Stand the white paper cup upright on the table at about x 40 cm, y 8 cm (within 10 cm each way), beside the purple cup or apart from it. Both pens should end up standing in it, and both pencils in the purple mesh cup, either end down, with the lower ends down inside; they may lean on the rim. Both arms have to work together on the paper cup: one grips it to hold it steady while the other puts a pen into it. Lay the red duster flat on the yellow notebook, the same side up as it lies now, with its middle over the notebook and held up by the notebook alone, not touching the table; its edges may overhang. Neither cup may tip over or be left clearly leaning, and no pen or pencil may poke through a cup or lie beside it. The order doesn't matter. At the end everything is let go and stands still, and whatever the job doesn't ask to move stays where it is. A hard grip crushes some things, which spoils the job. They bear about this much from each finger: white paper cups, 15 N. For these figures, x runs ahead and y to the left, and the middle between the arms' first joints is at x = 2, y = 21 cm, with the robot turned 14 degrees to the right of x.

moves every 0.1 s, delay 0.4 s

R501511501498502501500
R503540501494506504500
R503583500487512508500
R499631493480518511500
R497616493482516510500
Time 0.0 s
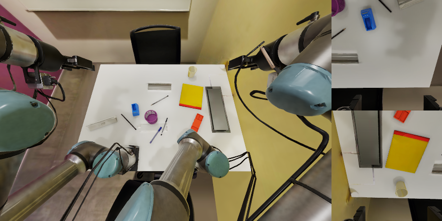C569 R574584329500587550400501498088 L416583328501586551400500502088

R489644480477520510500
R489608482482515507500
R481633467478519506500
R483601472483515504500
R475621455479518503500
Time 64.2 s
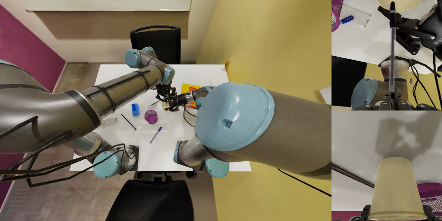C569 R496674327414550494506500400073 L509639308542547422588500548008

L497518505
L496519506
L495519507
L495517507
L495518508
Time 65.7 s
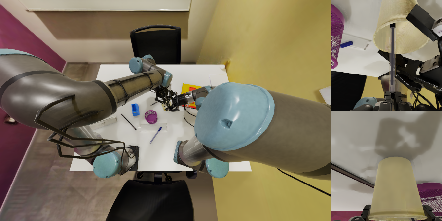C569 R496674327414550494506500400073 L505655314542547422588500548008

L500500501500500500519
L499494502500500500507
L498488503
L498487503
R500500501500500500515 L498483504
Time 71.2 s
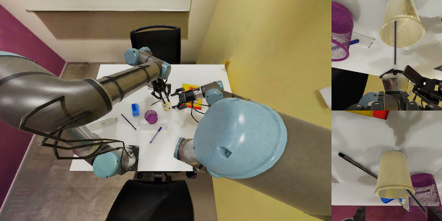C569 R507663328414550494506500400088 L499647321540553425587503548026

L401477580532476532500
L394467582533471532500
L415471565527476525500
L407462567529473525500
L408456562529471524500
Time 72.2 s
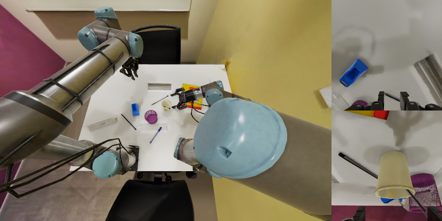C569 R507663328414550494506500400088 L444635363509599485550508586026

L491493505503497502500
L495496503
L497497502
L498498501
hold
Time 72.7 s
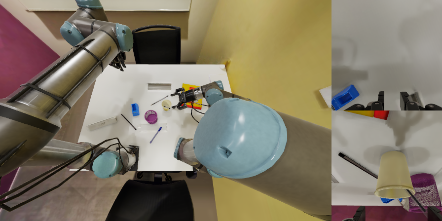C569 R507663328414550494506500400088 L432628371500600499537501593026

hold
hold
hold
hold
R500494500
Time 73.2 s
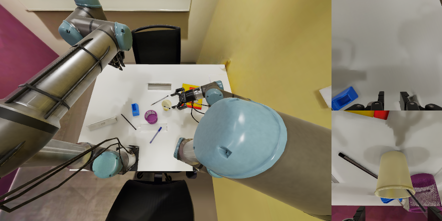C569 R507663328414550494506499400088 L431628371499600500536500593026

R500488500
R500486500
R501482501
R501480501
R501482501
R501480501
R501479501
R501481501
R501479501
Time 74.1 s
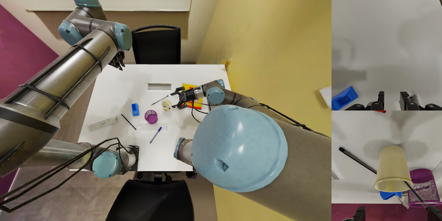C569 R507659327414550494506499400088 L431628371500600500537500593026

R501478501
R501481501
R501480501
R501479501
R501481501
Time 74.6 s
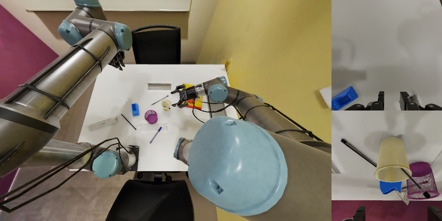C569 R507653327414550494506499400088 L431628371500600500537500593026

R501486501
R501490501
R501494501
R501497501
R501498501
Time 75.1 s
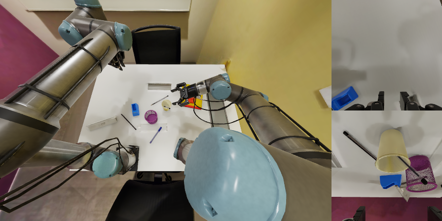C569 R507648327414550494506499400088 L431628371500600500537500593026

hold
R498500499501499499500
R491503491500495497500
R481507480499490494500
R470512465498484490500
R460517451497479485500
R454522438498474481500
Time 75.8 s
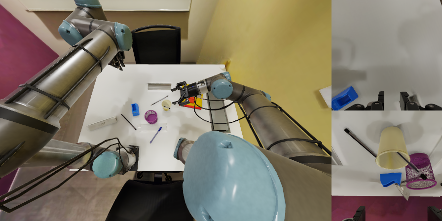C569 R507646327414550494507500400088 L431628371500600500537500593026

R451525426499470476500
R452528418501467472500
R455528413504465469500
R460527412509465468500
R466525414513466467500
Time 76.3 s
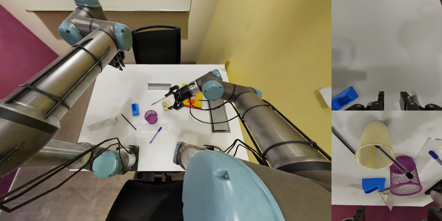C569 R496650315425561476526495404088 L431628371500600500537500593026

R471521418518467468500
R475516424522469470500
R477511431525471474500
R478505438527474478500
R479500444528477483500
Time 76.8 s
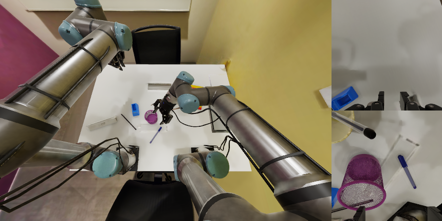C569 R484658291457581460554488416088 L431628371500600500537500593026

R480496450528480487500
R482493456526483491500
R484491463523486494500
R486491470519489497500
R490493478514492499500
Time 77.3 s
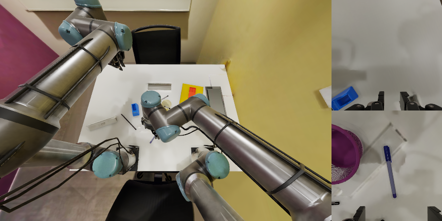C569 R476660269493597478574490434088 L431628371500600500537500593026

R493496486509495499500
R496498491505497500500
R498500495
R500501497
R500501498
